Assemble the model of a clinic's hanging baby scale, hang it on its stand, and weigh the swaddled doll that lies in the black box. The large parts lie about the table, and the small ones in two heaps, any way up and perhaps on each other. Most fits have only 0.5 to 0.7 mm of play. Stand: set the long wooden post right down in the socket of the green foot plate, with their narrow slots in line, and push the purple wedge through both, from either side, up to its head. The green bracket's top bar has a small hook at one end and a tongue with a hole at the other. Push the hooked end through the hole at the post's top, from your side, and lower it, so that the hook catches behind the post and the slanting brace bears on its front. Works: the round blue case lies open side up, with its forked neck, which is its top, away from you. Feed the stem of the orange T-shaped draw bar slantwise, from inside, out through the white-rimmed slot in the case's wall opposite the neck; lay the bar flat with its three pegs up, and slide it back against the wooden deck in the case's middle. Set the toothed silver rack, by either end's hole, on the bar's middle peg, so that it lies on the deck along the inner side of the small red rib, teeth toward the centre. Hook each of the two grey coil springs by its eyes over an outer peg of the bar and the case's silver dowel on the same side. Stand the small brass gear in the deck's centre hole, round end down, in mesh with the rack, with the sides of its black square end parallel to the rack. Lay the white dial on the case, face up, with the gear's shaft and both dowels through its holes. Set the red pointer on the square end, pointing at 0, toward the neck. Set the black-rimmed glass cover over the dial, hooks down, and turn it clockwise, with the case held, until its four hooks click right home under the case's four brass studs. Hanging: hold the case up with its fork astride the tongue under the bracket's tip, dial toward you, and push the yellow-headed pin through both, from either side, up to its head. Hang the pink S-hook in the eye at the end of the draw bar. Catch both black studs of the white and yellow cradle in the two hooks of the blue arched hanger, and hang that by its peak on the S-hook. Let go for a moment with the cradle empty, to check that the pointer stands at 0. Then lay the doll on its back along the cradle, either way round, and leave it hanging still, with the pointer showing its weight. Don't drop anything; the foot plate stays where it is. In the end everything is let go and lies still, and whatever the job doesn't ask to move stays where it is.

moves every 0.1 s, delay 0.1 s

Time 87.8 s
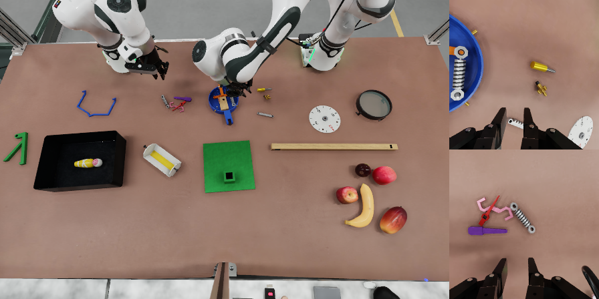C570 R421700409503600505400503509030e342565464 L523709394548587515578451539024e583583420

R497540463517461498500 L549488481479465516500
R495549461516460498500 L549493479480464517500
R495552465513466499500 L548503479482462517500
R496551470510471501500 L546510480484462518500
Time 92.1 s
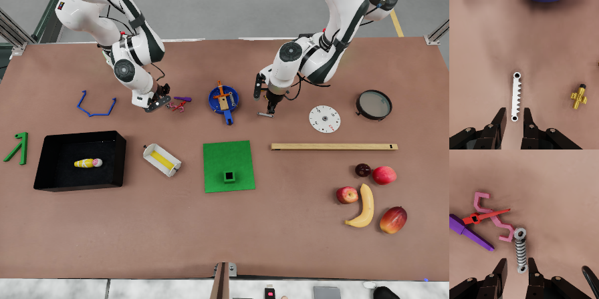C570 R419725398504595531413518455030e378566437 L548723379500600500518500598024e605568431

R501523500499498503500
R502517498499498502500
R504513496
R504510496
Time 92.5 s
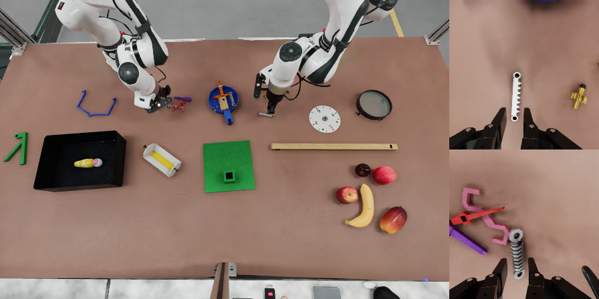C570 R418729399502595531413517454030e383568435 L548723379500600500518500598024e605568431

R504509495
R504509495
R504509495
R504509496
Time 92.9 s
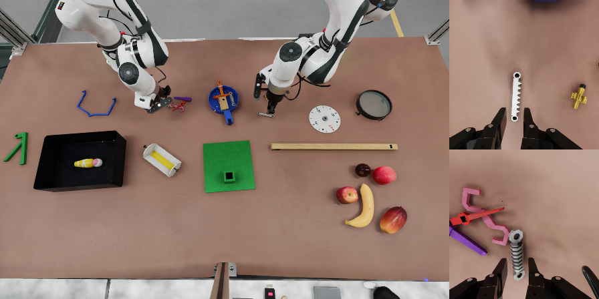C570 R418730399502595531413517454030e384568435 L548723379500600500518500598024e605568431

R503508496
R501505497
R500502498
hold
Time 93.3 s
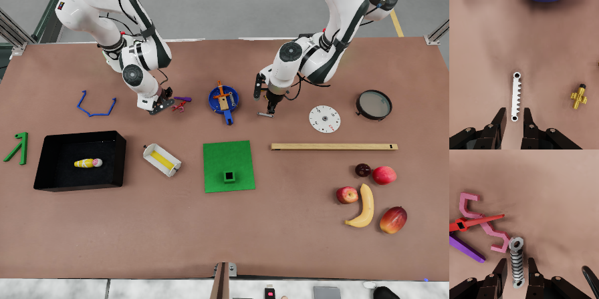C570 R419732398500595530413515452030e387570434 L548723379500600500518500598024e605568431

R500497501
R500497501
R500497501
R500497501
R500497501
R500497501
R500497501
R500497501
R500497502
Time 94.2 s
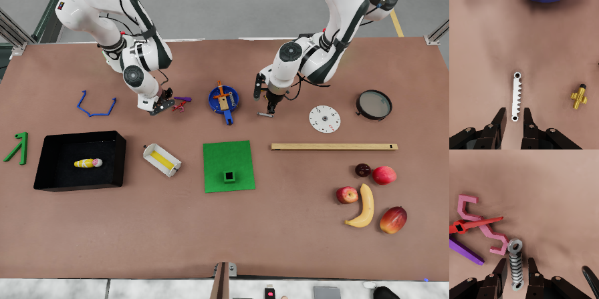C570 R419732398500595530413515452030e388570434 L548723379500600500518500598024e605568431

R499498502
R498499502
R497500503
R497500502
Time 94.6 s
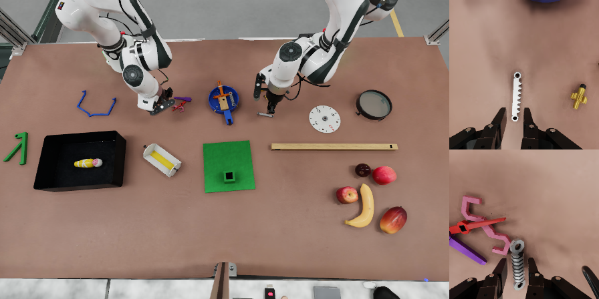C570 R420732398501595530413516452030e387570434 L548723379500600500518500598024e605568431

R498500502
hold
hold
hold
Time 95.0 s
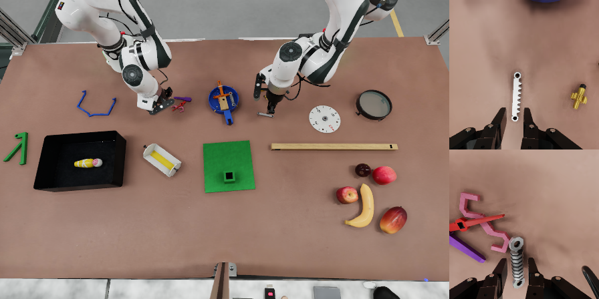C570 R419732399501595530413516453030e387570434 L548723379500600500518500598024e605568431

R500500499500500500470
R500500499500500500470
R500500499500500500471
R500500500500500500485
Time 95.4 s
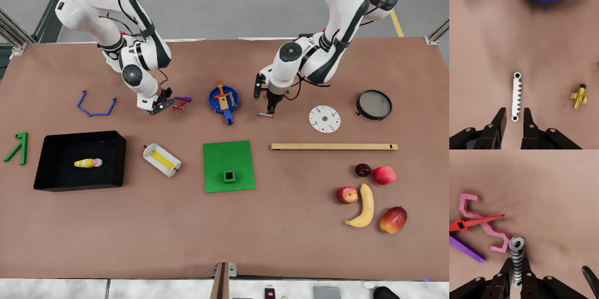C570 R419732398501595530413516453015e387570434 L548723379500600500518500598024e605568431

R500500500500500500485
R500500500500500500485
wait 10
R500497500
R500494500
R501487500500502501490
R501480500500504501490
R503473501499511502490
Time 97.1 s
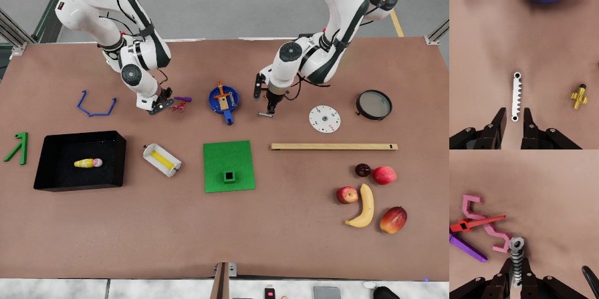C570 R420731398502595530413517454015e385569435 L548723379500600500518500598024e605568431

R505467502499517504490
R509467503498526505490
R513468504498533506490
R517473504498539506490
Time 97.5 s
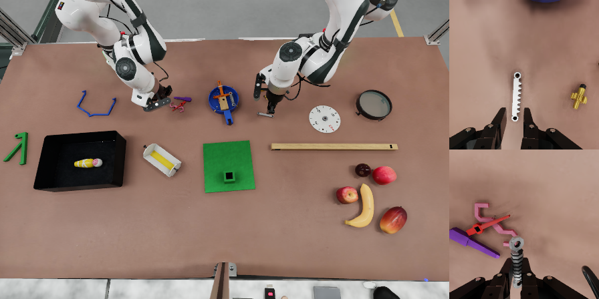C570 R422723397506596529405515471015e377566438 L548723379500600500518500598024e605568431

R519478503499542506490
R522484502499543506490
R526487501499544506490
R531490501500545505490
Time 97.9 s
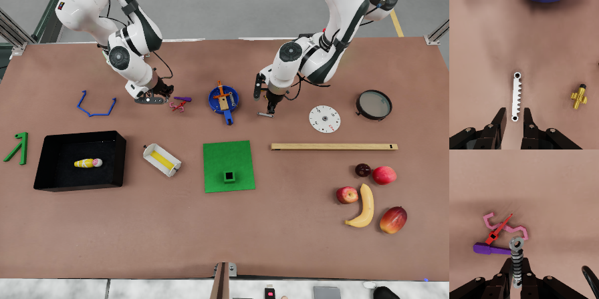C570 R427716397514596525401511513015e369564442 L548723379500600500518500598024e605568431

R534492502502546503490
R536494502503546502490
R537495501504546501490
R538496501505546501490
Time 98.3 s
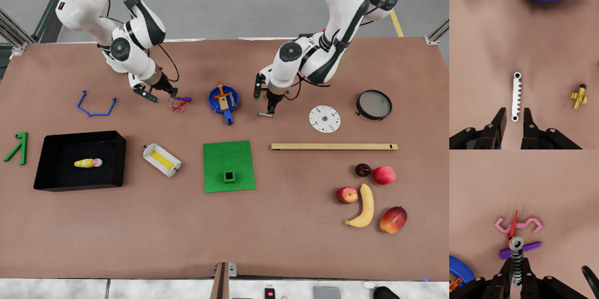C570 R436713396521596519417508555015e368563443 L548723379500600500518500598024e605568431

R539498500505546501490
R540500500507546501490
R541502498507546500490
R542505497509546500490
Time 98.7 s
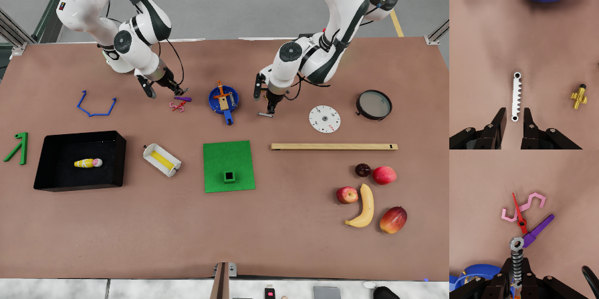C570 R446710397531594513451504587015e370563445 L548723379500600500518500598024e605568431

R544508495509545499490
R545511495511545499490
R546513494511544499490
R545514494512544498490
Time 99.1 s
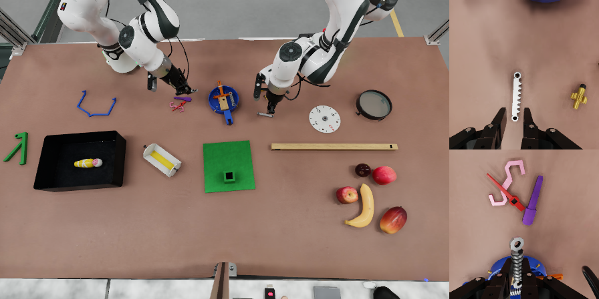C570 R455709397539592507495495600015e374564445 L548723379500600500518500598024e605568431

R545515494513544497490
R544516495514543496490
R543517495515543496490
R542518495516543495490
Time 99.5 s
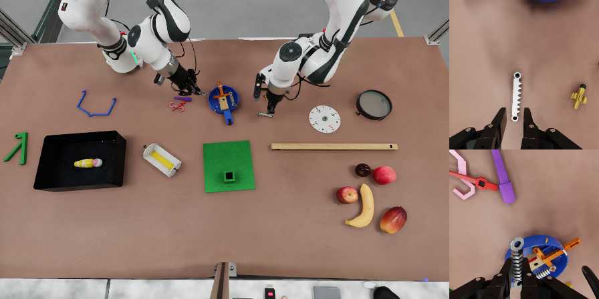C570 R465710396546589501537480591015e383566444 L548723379500600500518500598024e605568431

R541518496516542495490
R538520497517542494490
R536521497518541493490
R533523497517538493490
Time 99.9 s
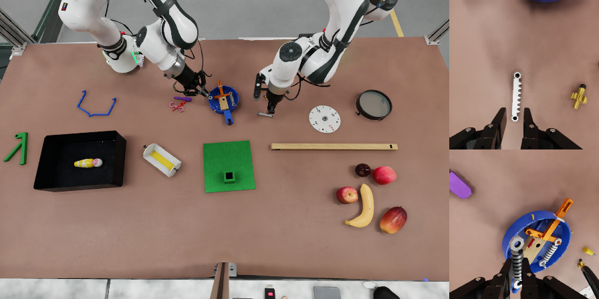C570 R474712395553585495568462563015e391569443 L548723379500600500518500598024e605568431

R530525497517536494490
R525526498514529495490
R521526498512523496490
R517524499508515498490
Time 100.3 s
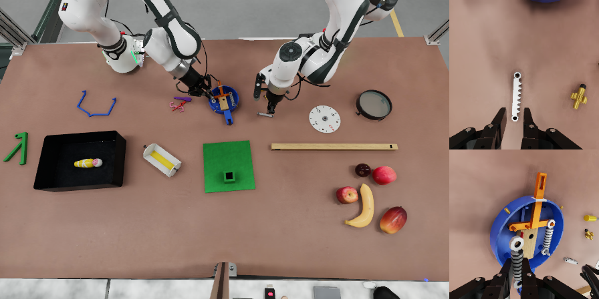C570 R480716395557581489580448530015e397572442 L548723379500600500518500598024e605568431

R514522499505509499490
R512517500503505500490
R511514500502503500490
R510512501
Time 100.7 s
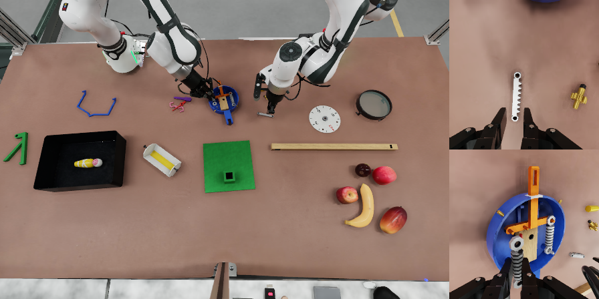C570 R481719394558581487581445521015e401574441 L548723379500600500518500598024e605568431

R509511501
R509510501
R509511502
R508510502
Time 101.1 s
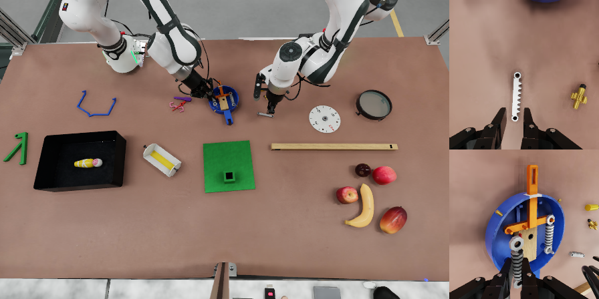C570 R482719394558580487581445520015e402575441 L548723379500600500518500598024e605568431

R506509501
R503506500
R501502499
R499498498
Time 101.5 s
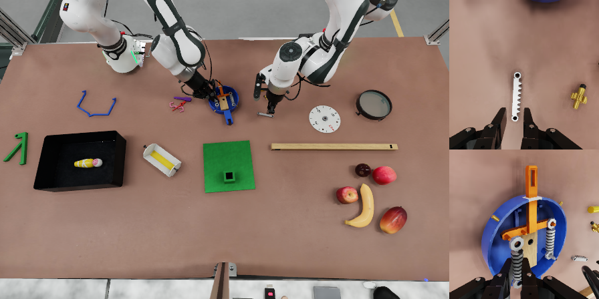C570 R484722395557581487582446519015e405577442 L548723379500600500518500598024e605568431

R498496499
R498496500
R498496501
R499496502
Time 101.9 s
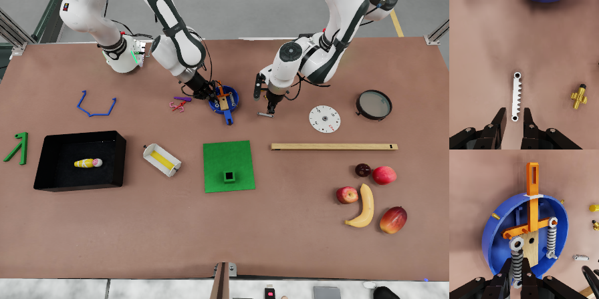C570 R484723394557581487582446519015e405577441 L548723379500600500518500598024e605568431

R499496502
R499496502
R498496502
R498497502
R497499502
R496500502
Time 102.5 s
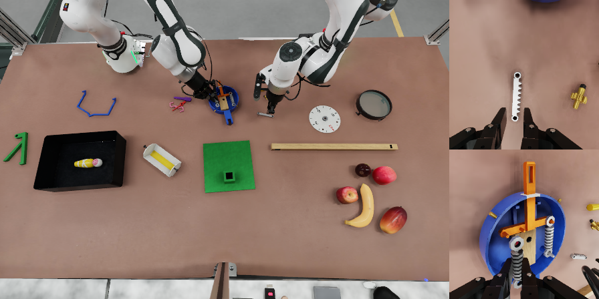C570 R484722394557581487581445519015e405577441 L548723379500600500518500598024e605568431

R496501502
R497501501
R499500501
hold
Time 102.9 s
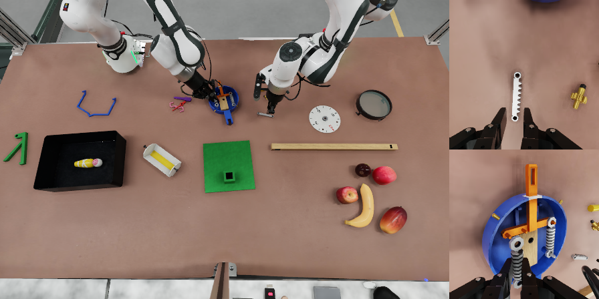C570 R483722394557581487582445518015e404576442 L548723379500600500518500598024e605568431

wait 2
R501501500
R500502499
R500503499
R500505498
R500506498
R500507498
R500509498
R501510498
R501510498
R502510498
R502510497
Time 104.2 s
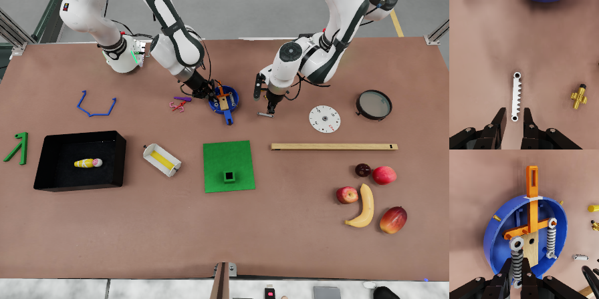C570 R483722395557581487582445518015e404576442 L548723379500600500518500598024e605568431

R502510497
R502510497
R502510497
R501509496
R501506495
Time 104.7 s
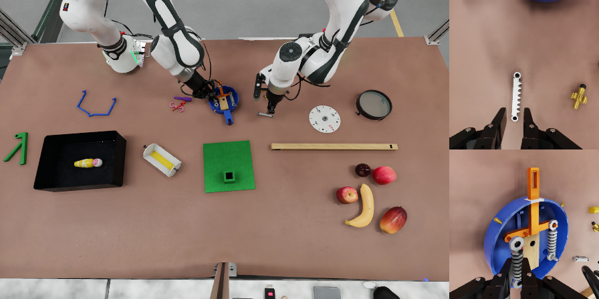C570 R483723395557581488582445518015e405577441 L548723379500600500518500598024e605568431

R502503494
R502502495
R502502496
R501502498
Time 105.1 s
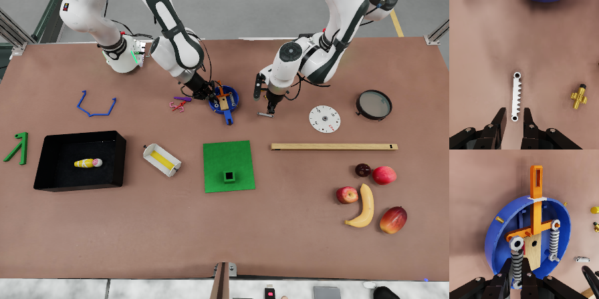C570 R483724395558581487581445519015e406578441 L548723379500600500518500598024e605568431

hold
hold
R500498501
R500496501
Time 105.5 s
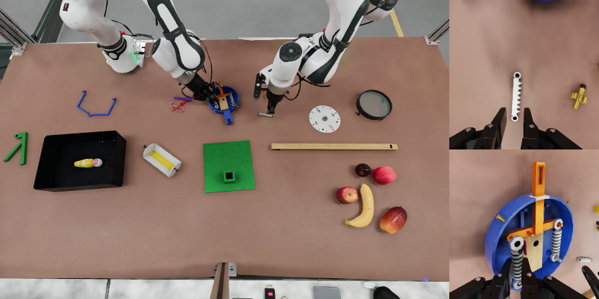C570 R483725394557581487582445519015e407578441 L548723379500600500518500598024e605568431

R500496501
R500496501
R500496501
R500496501
R500496501
R499496501
R499497501
R500497501
R499498501
R499499502
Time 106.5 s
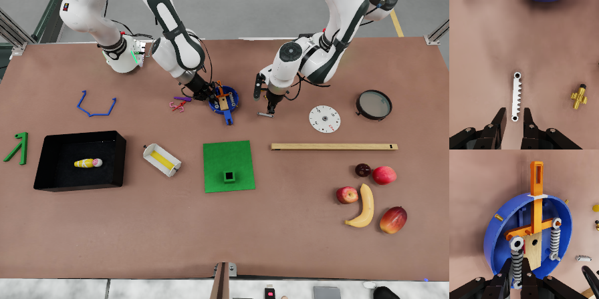C570 R484725394557581487582445519015e407578441 L548723379500600500518500598024e605568431

R499500502
R499501502
R498501502
R499501502
R499501502
R499500502
R499499501
R500497500
R500495499
R501493499
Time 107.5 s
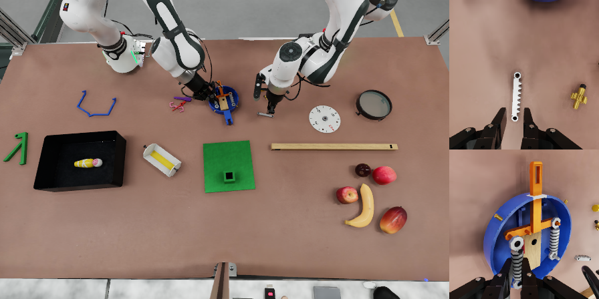C570 R483724394557581487582445519015e406578441 L548723379500600500518500598024e605568431

R501492499
R501492499
R500494499
R500496499
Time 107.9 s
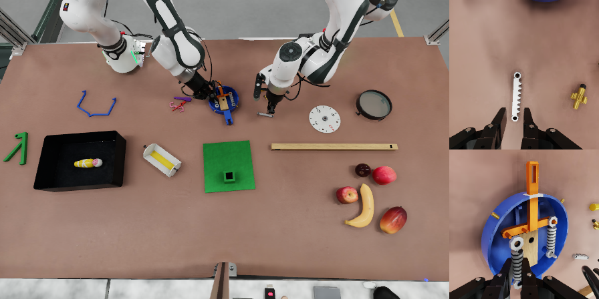C570 R484722394557581486582445519015e405577441 L548723379500600500518500598024e605568431

R499498499
hold
hold
hold
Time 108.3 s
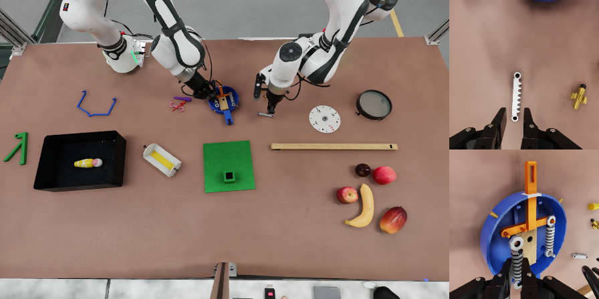C570 R484722394557581486582445519015e405577441 L548723379500600500518500598025e605568431

hold
hold
hold
hold
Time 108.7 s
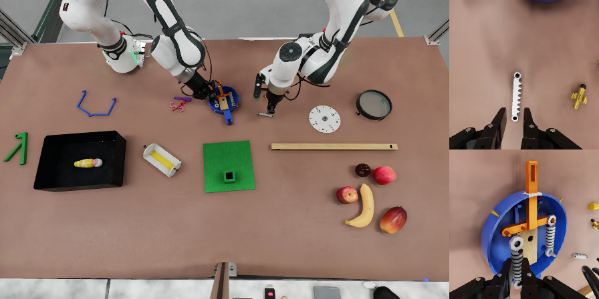C570 R484722393557581487582445519015e405577441 L548723379500600500518500598025e605568431

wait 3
R500501501
R499501501
R499501502502500500490
R499501502
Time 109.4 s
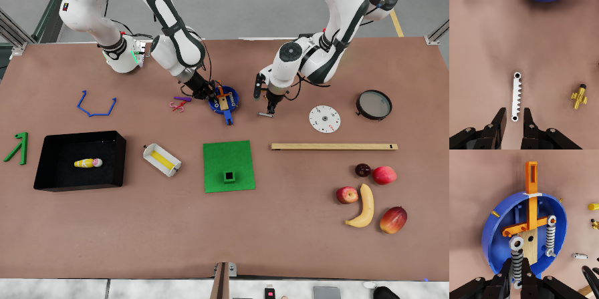C570 R483722394557581487582446519015e404577441 L548723379500600500518500598025e605568431

R499501502
hold
R500501501
R501502500
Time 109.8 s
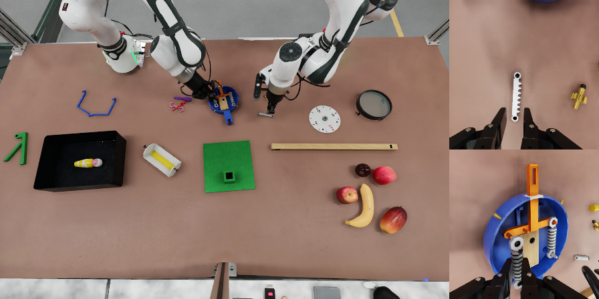C570 R483722394557582488582446518015e404577441 L548723379500600500518500598025e605568431

R501503500
R501504500
R501506500
R502507500
R502507499
R502507499
R502507498
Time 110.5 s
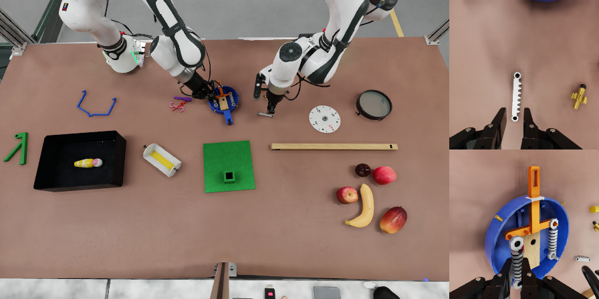C570 R482723395557582489582446518015e404577441 L548723379500600500518500598025e605568431

R502507498
R502507498
R502507498
R502507497
R501506497
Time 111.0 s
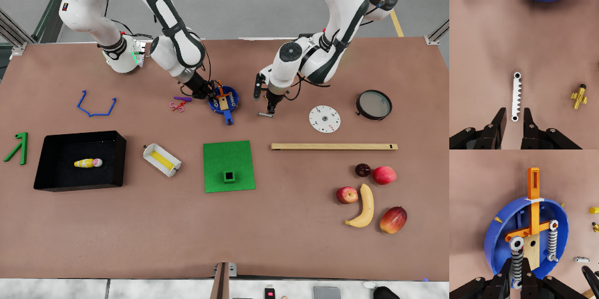C570 R483723395557581489582445518015e405577441 L548723379500600500518500598025e605568431

R501504496
R502502496
R501502496
R501502497
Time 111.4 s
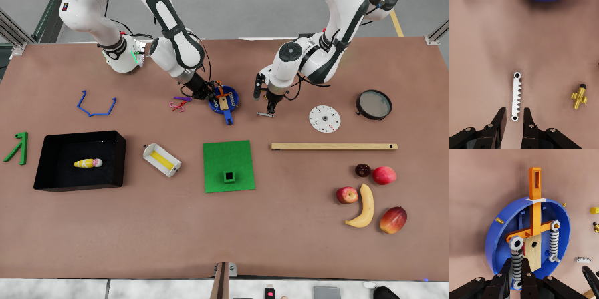C570 R483724395558581489581445517015e405577440 L548723379500600500518500598025e605568431

R501502498
R501502499
hold
hold
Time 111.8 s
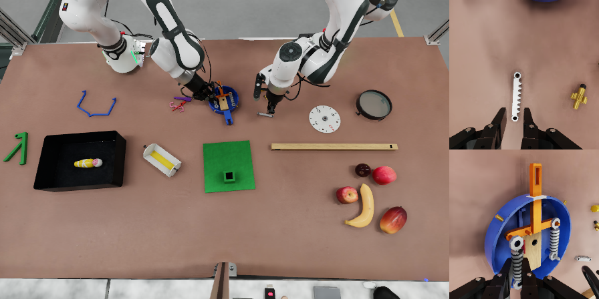C570 R483724394558581489581445518015e406578440 L548723379500600500518500598025e605568431

hold
R500497501
R501496501
R501495501
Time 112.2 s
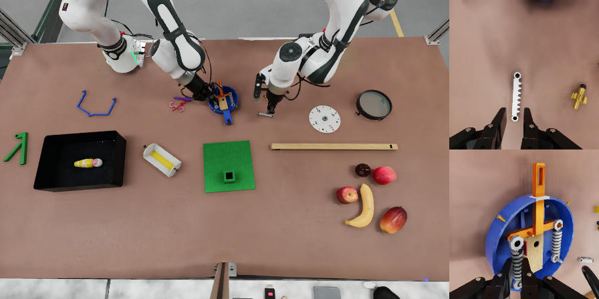C570 R483726394557581489582445518015e407578440 L548723379500600500518500598025e605568431

R501495501
R500497501
R500498501
R499499500501500499490
R499501500502501500490
hold
R498501500
R498504500
R498506500
R498508500
R499509500
R499508500
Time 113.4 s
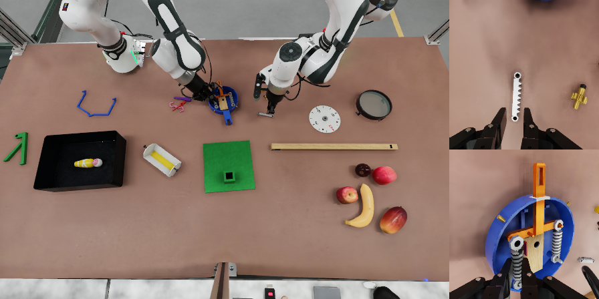C570 R483726394557582488582446518015e407578440 L548723379500600500518500598025e605568431

R500507500
R500506500
R500506500
R500506500
R500505500
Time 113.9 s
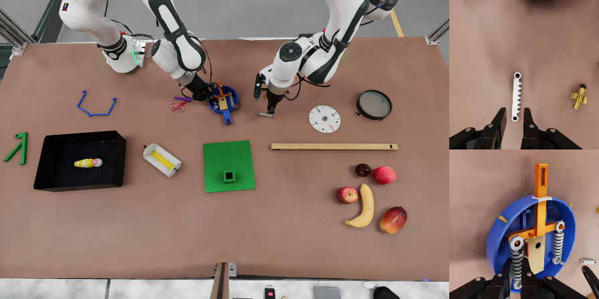C570 R483727394556582489582446518015e407579440 L548723379500600500518500598025e605568431

R500504500
R500502499
hold
hold
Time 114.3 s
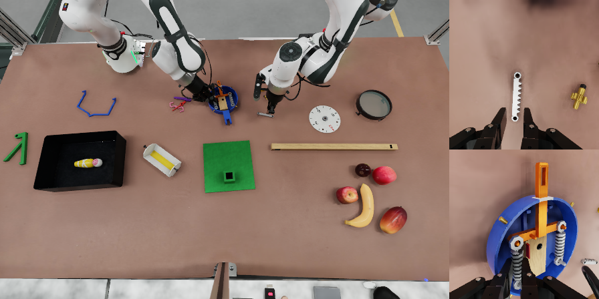C570 R483728394557582489582445516015e408579440 L548723379500600500518500598025e605568431

hold
hold
hold
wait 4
R500500501500499500514
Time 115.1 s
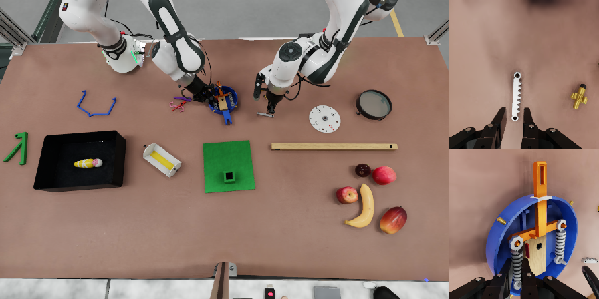C570 R482728394557582489582445516015e408579439 L548723379500600500518500598025e605568431

R500500501500499500506
R500500501500499500506
hold
R497501501
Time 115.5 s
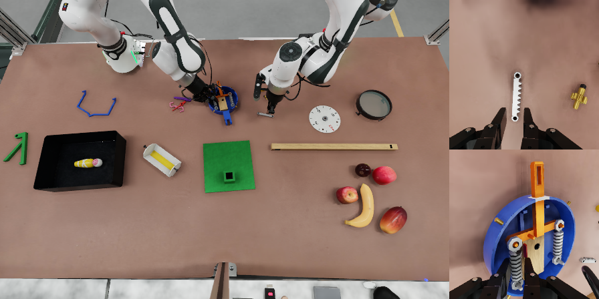C570 R483727394557581489582444516021e408579439 L548723379500600500518500598025e605568431

R497501501
R497501501
R497501501
R497501501
R497501501
R497501501
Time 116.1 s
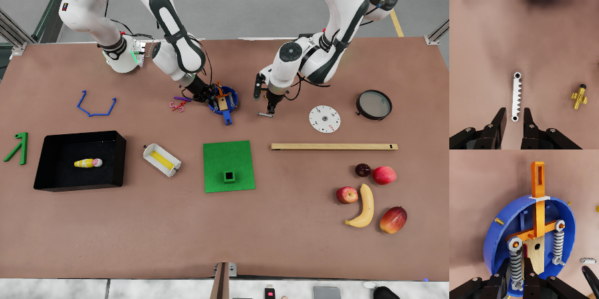C570 R483728394557581489582445516021e408579439 L548723379500600500518500598025e605568431

R497500501 L500505500500502500500
R497500501 L500509499499503500500
R495497502 L500518499498505500500
R494494502 L501526499498507500500
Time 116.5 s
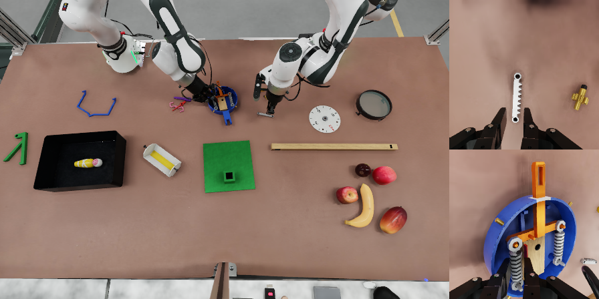C570 R483728394557581490582445517021e408579439 L548724379499600499520501598025e604569430

R490485503499499501500 L501528501499505500500
R487476504498498501500 L500527502
R483464505495494503500 L499520502
R482453506493490504500 L498513501
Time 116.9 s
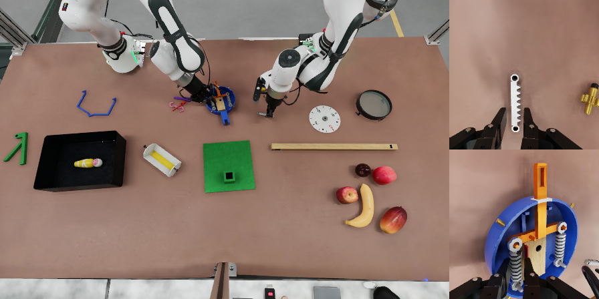C570 R479727394554583490583448519021e406578440 L548731378499600498525502597025e601571425

R481444505489484507500 L497506500
R481439506486479509500 L498502500
R481444507485476510500
R482453507487478508500
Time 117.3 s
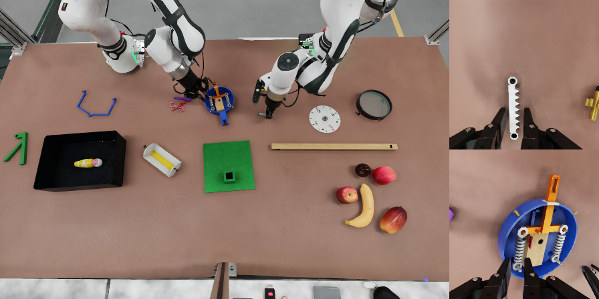C570 R473717393546588489583461539021e397572442 L548734379499600499526502597025e600573422

R484465509490482506500
R482472508491483506500
R480475506491482507500
R481477504491482508500
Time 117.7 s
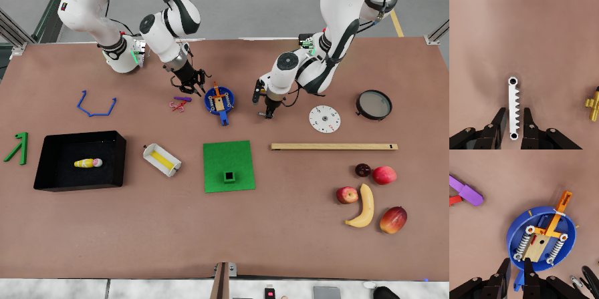C570 R468709394539591488576475560021e386567446 L548734379499600498525502597025e600573423

R480478503492482507500e457488511
R479478501492483507500e462490518
R478479501493483507500
R477479499492482508500
